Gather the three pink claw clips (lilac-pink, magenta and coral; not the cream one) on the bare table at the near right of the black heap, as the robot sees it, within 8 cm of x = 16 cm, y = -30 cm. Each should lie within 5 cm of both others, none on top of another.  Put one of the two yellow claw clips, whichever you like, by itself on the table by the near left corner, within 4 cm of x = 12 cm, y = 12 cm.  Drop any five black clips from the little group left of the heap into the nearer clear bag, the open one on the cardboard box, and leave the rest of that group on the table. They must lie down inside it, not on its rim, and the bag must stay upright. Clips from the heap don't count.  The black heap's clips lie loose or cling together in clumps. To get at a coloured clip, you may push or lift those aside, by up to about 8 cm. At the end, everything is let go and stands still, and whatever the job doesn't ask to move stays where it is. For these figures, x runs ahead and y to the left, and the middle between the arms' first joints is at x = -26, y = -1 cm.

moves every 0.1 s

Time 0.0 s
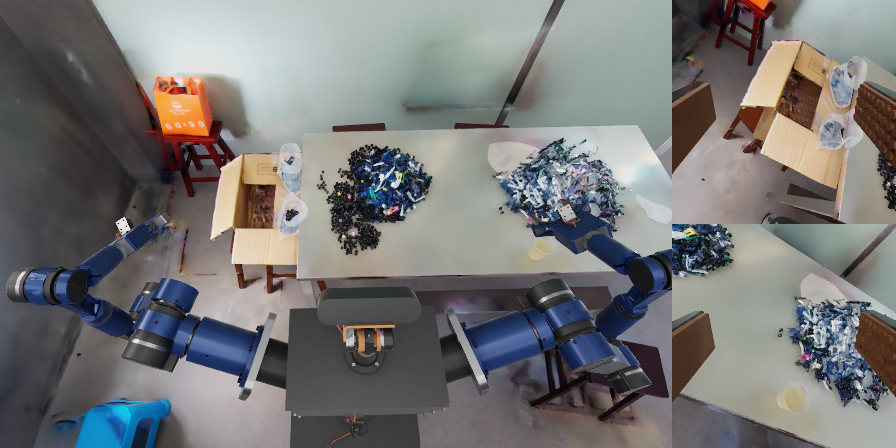C559 R635701382499560580586460531075 L376704376497562578587463533074

L505504505
L510506510500502501500
L513512512499503502500
L516514515499502502500
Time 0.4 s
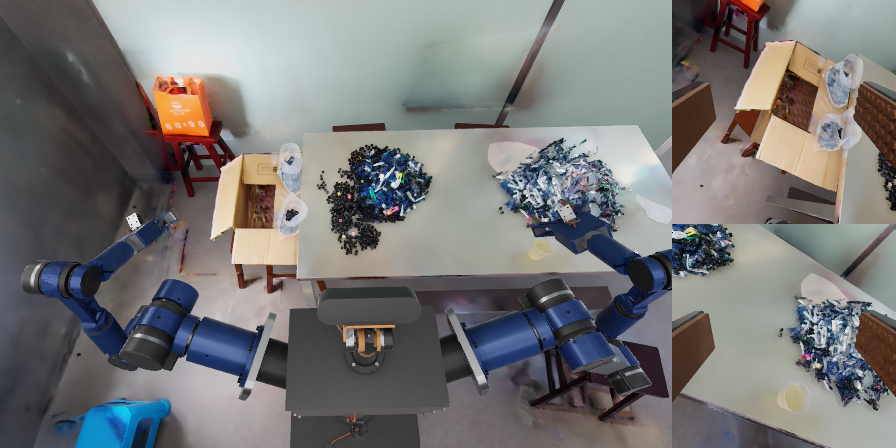C559 R635701382499560580586460531075 L381706381498561579588464530074

L517517516499502502494
L517518516498503502494
L519519517498503502491
L522520520498504503495
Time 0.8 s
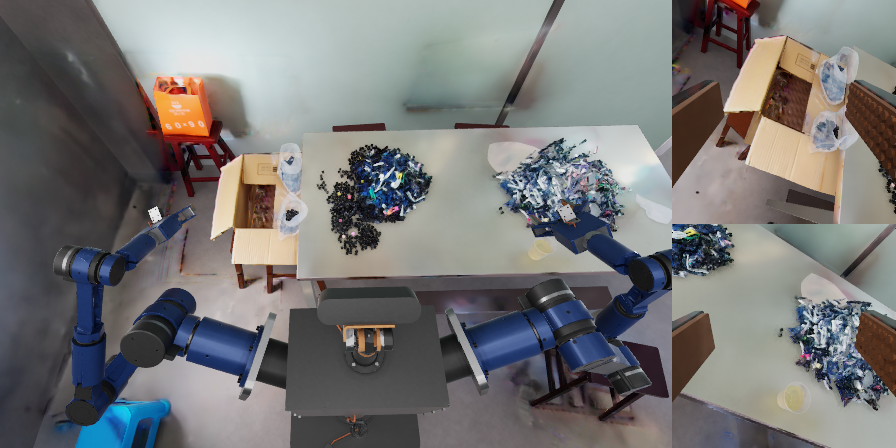C559 R635701382499560580586460531075 L389712390500561579591467526066

L527524524498505503492
L531527528498505504495
L532528528498506505492
L534526528499507505495
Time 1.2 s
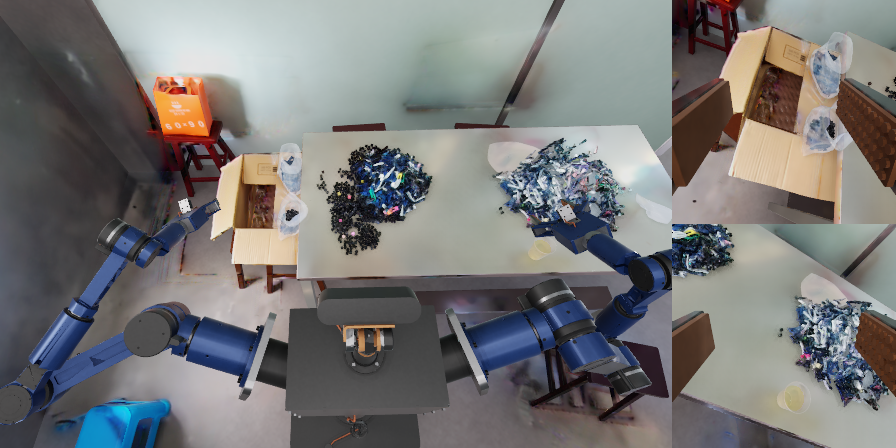C559 R635701382499560580586460531075 L402722402503562578594471520058

L533525528499506504491
L534525529499507504494
L537525531499507504491
L538527532499507504495
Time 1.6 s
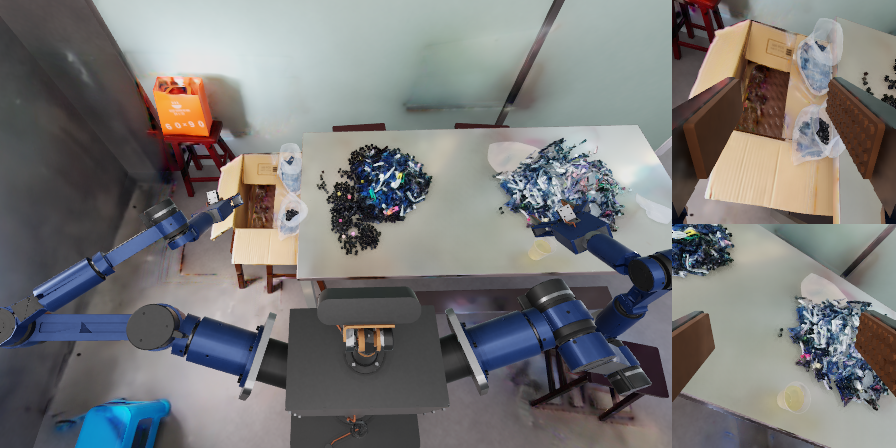C559 R635701382499560580586460531075 L415732415505563577596477512047

L542529535500508505492
L544530537500508505494
L547531537499509505500
L547532538499508504500
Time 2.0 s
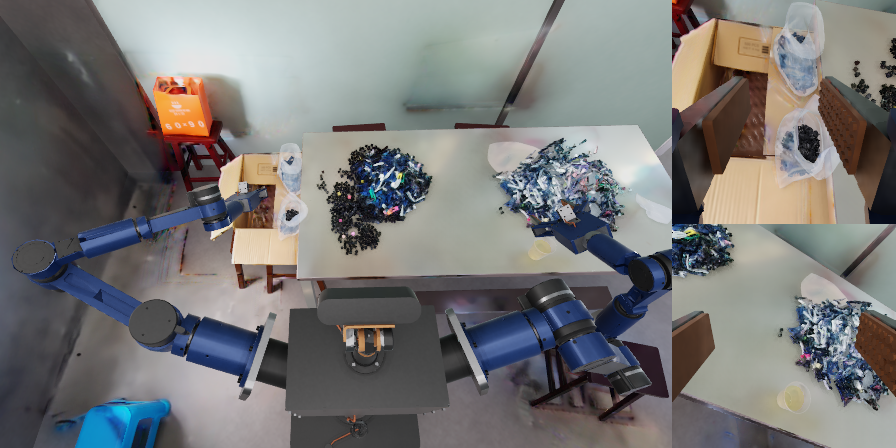C559 R635701382499560580586460531075 L432744432509564576599484502040

L546532538499507504500
L546531538499508504500
L546531538499508504500
L545531538499507504500
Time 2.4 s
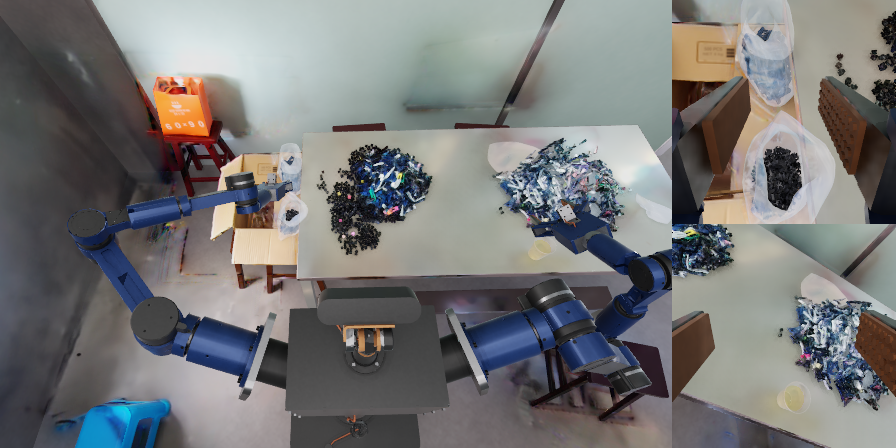C559 R635701382499560580586460531075 L450757449513566574599491491040

L546531538500507504500
L545531538500507504500
L545531537499507504500
L545531537499507504500
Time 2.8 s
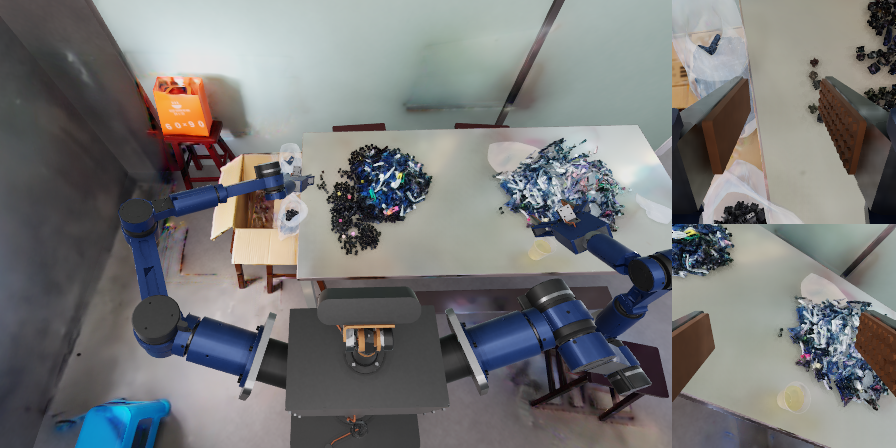C559 R635701382499560580586460531075 L468770466516567573598498480040

L538531536500505503500
L531531534500504502500
L519523524
L509516516
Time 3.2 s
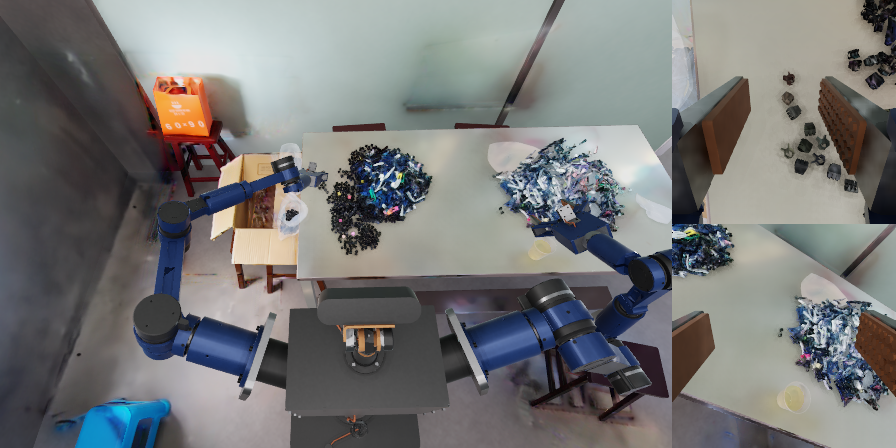C559 R635701382499560580586460531075 L478781478517568571597501475040

L504507508
L502501502
hold
hold
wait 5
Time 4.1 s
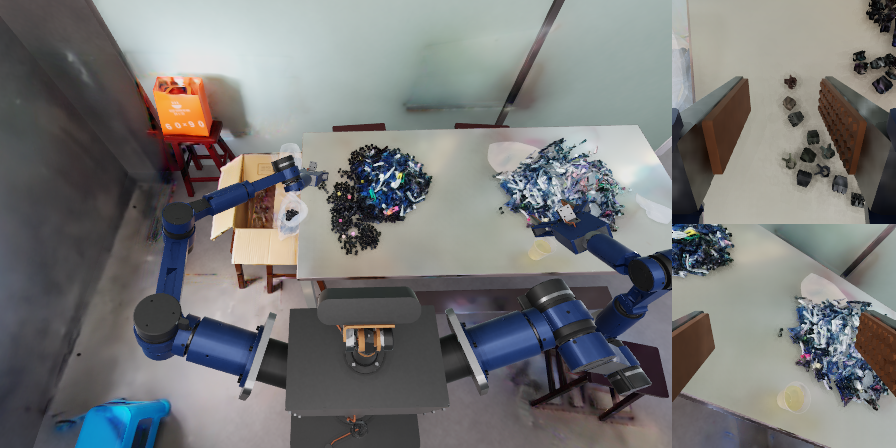C559 R635701382499560580586460531075 L478782480517568571597501475040

L503507506500500500481
L506513511500500500481
L508519515500500500488
L509521518
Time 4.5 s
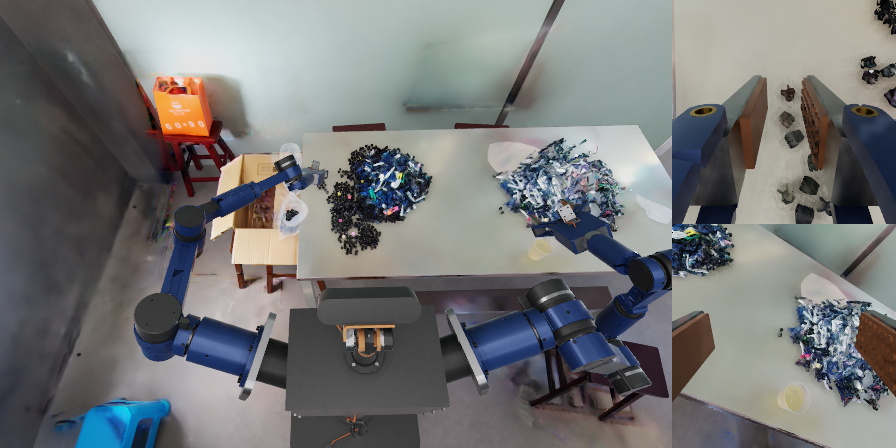C559 R635701382499560580586460531075 L480788486518567572597501475020

L507517513
L504511508
L502505503
L501502500
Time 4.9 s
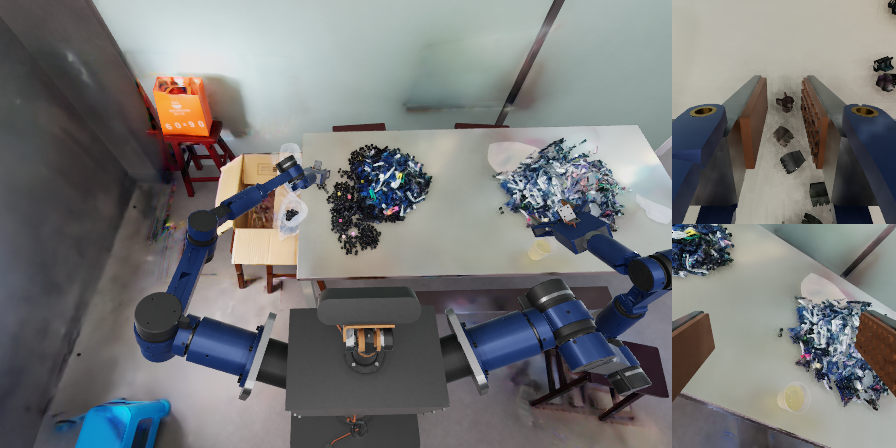C559 R635701382499560580586460531075 L482792489518568572597501475020

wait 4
L500501500
hold
L500502500
hold
L500502500
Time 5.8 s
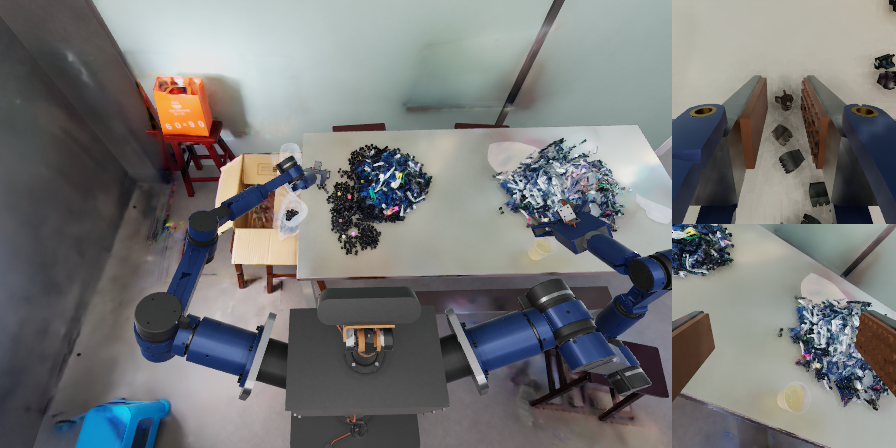C559 R635701382499560580586460531075 L482792489518568572597501475020

hold
L500501500
L500500500
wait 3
L500499500
L500498500
L500499500500500500480
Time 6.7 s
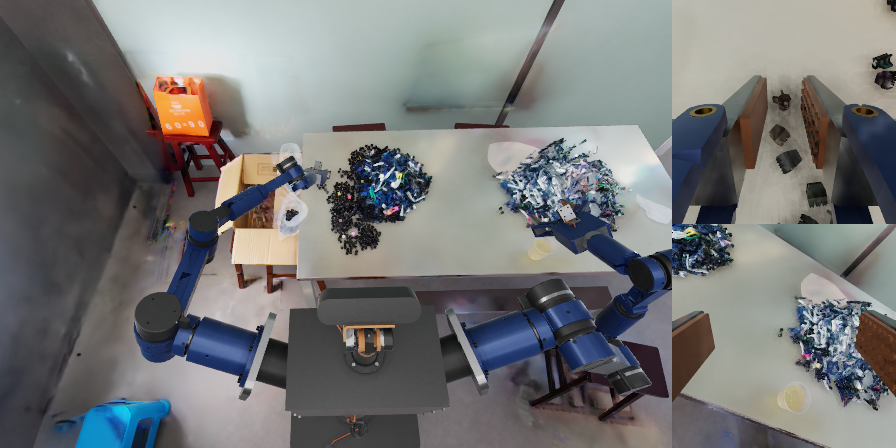C559 R635701382499560580586460531075 L482792489518568572597501475016

L500499500500500500480
L500499500500500500490
L500500500500500500490
L500500500500500500490
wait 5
L500493500
L500486500
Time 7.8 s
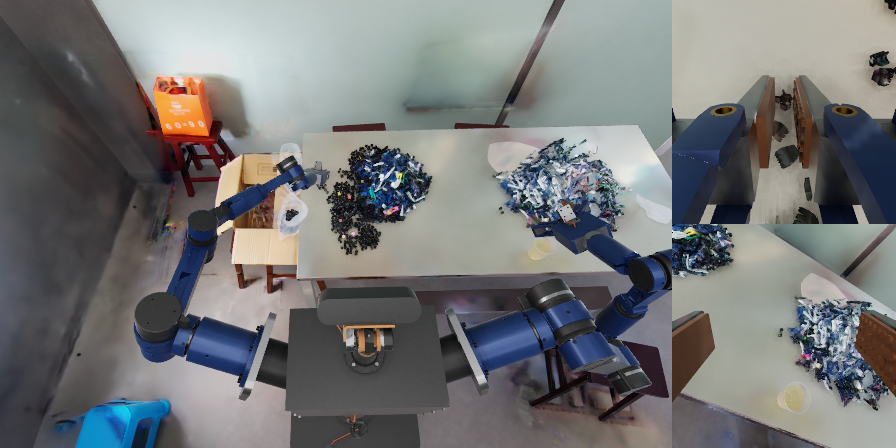C559 R635701382499560580586460531075 L482791488518568571597501475011

L497471497
L495458493
L482470476
L470488459
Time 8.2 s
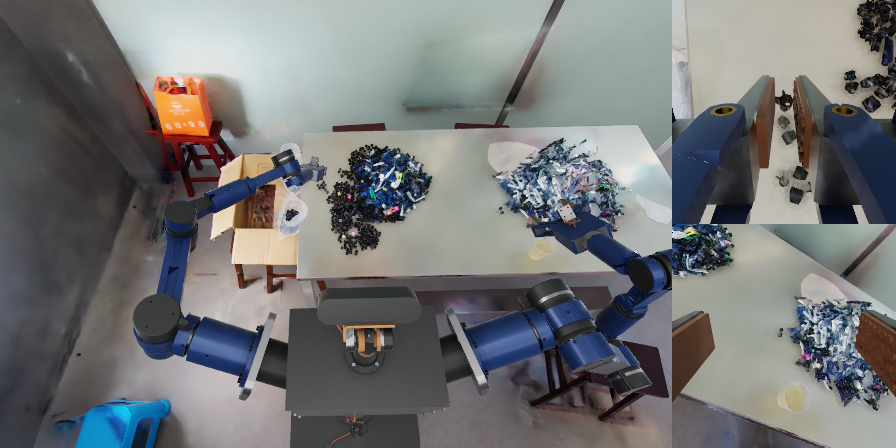C559 R635701382499560580586460531075 L478779480518568571597500475011

L464497453
L464499451
L464500451
L464500451
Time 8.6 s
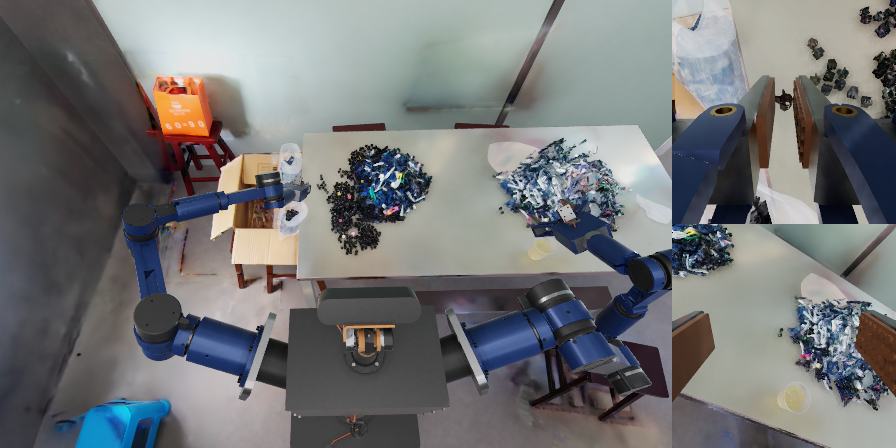C559 R635701382499560580586460531075 L464778458518568571597500475011

L469506457
L473512463
L484516479
L494517493
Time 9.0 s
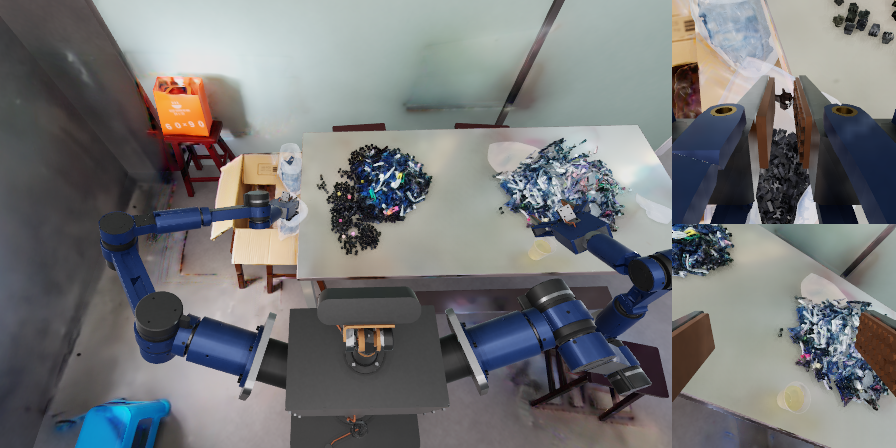C559 R635701382499560580586460531075 L455783446518567572597501475011

L499510498
L500503499
hold
hold
L500500500500500500514
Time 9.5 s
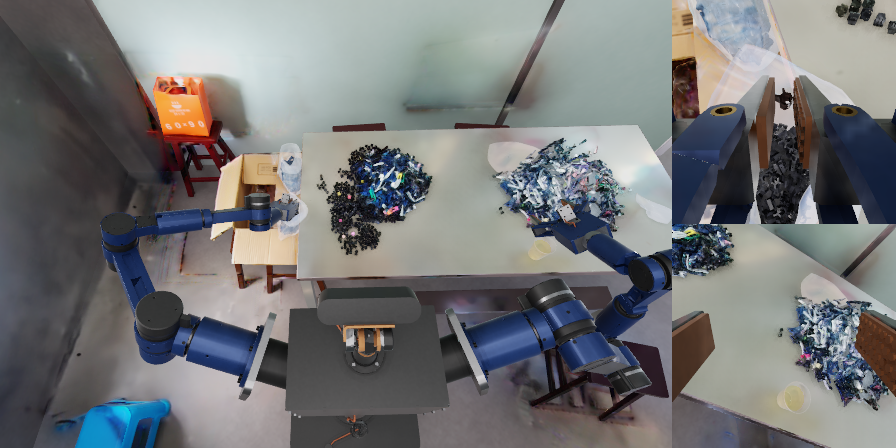C559 R635701382499560580586460531075 L455785446518568572597501475011

L500500500500500500512
L501493500500500500510
L502486500
L515483503498493499500
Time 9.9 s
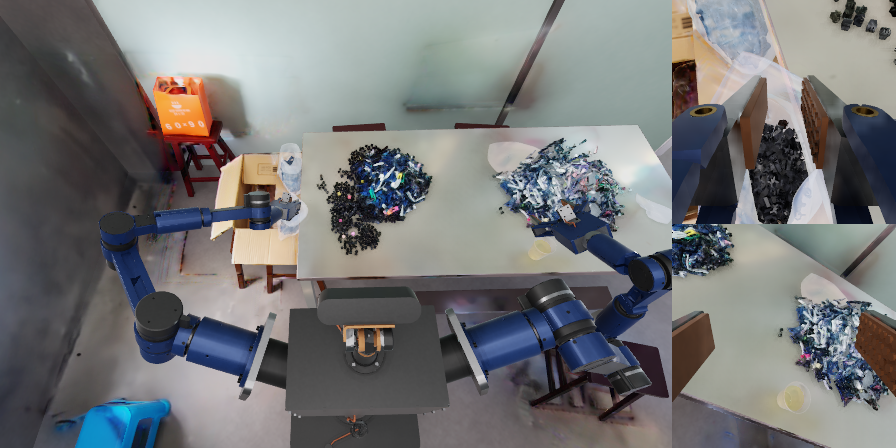C559 R635701382499560580586460531075 L456782446516568571598501478020

L528483506495486499500
L547491507493481500500
L557498508493477500500
L563500506493476499500
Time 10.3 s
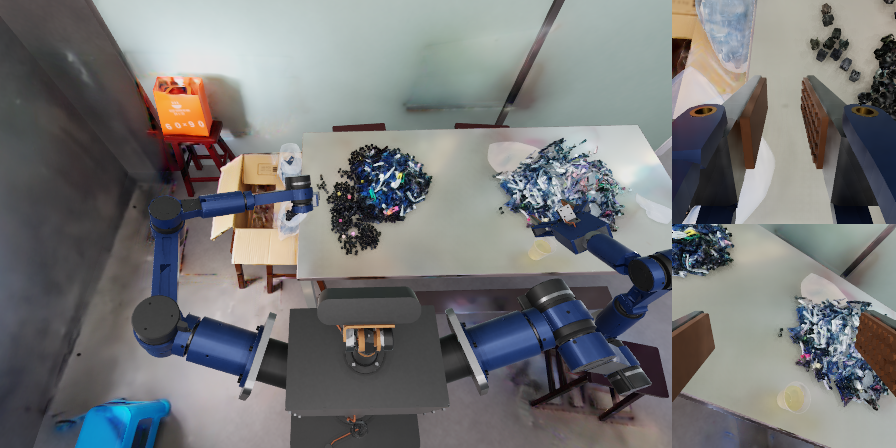C559 R635701382499560580586460531075 L472779451494575566599499510020

L562501506492476499500
L548508510495482500500
L533516514498487500500
L514518512500493500500
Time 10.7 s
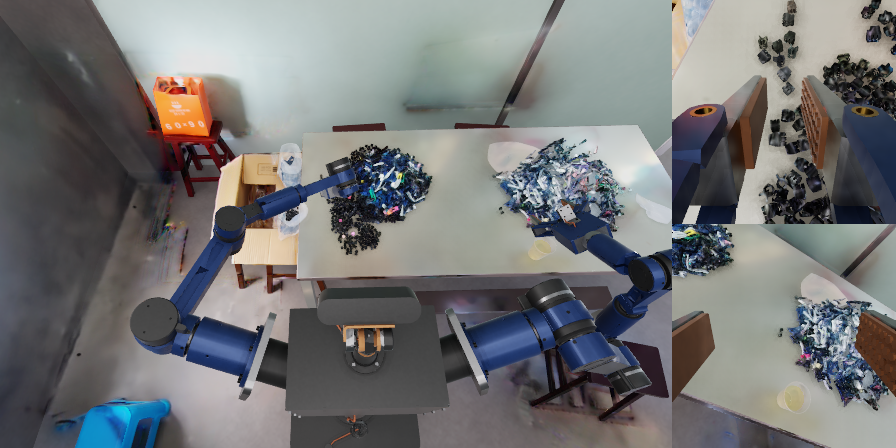C559 R635701382499560580586460531075 L489783457479579558594500535020

L504515506
L498508504
L499502501
hold
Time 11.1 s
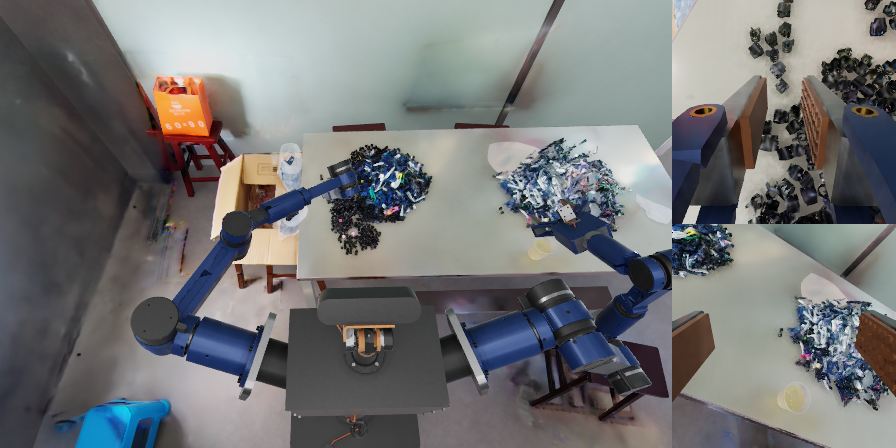C559 R635701382499560580586460531075 L489785458478579558593500536020

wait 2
L498505503501500501500
L496510507502500501500
L496513508502500501500
L495514508502500501500
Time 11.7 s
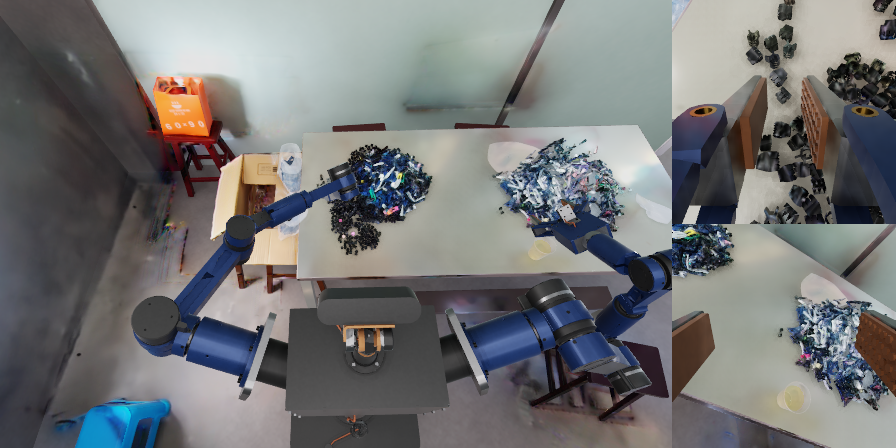C559 R635701382499560580586460531075 L487789461477577560593500536020

L497511506
L498508505
L499504502500500500480
L500502500500500500480
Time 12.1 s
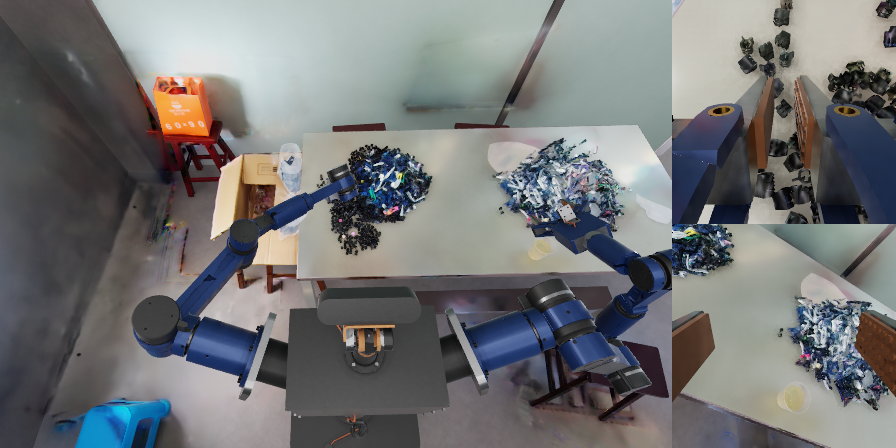C559 R635701382499560580586460531075 L487791464477576561594499535011

L500501500500500500489
L501501498499500500491
L500499499500500500491
L500500500500500500491
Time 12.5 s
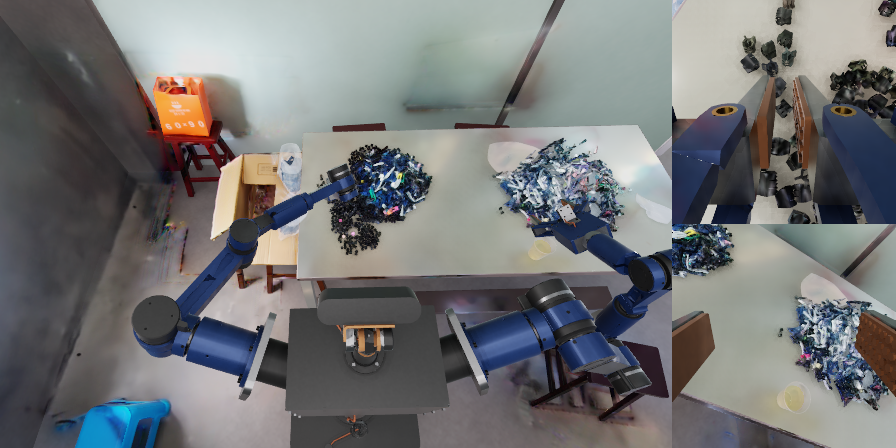C559 R635701382499560580586460531075 L487791463477576561593500536010

hold
hold
hold
hold
L500492500
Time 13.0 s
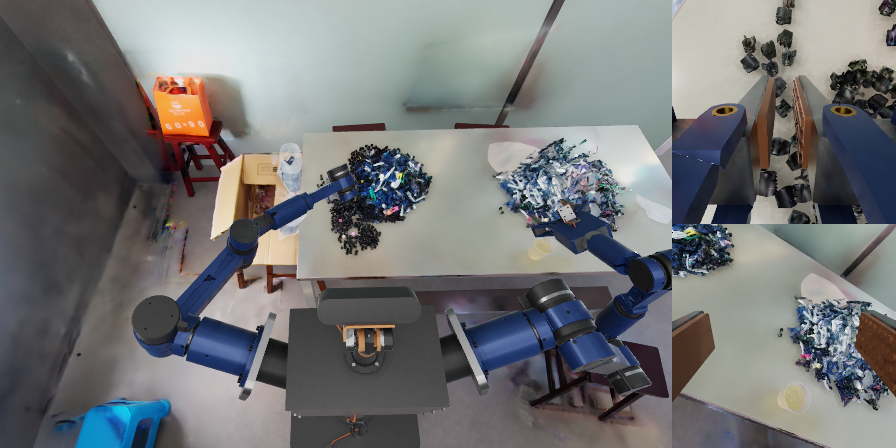C559 R635701382499560580586460531075 L487791463477576561594500535010

L500485500
L493471496
L485459492
L465473483
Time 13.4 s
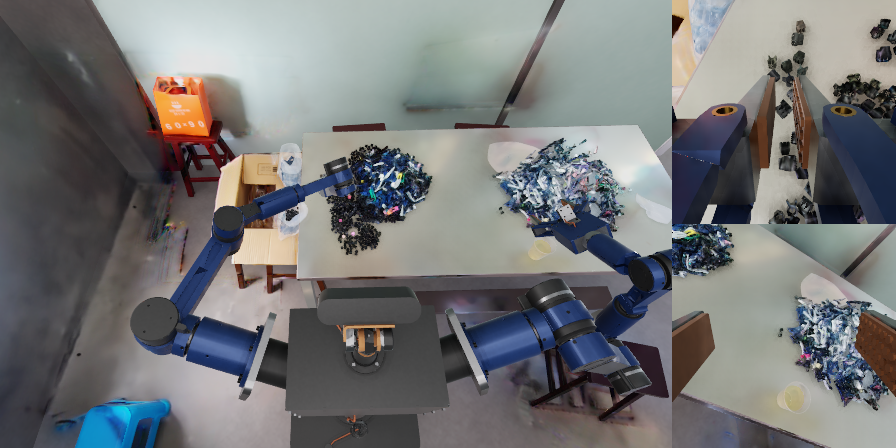C559 R635701382499560580586460531075 L483780459477576560594500535010

L450492473
L442500469
L443500468
L448505472
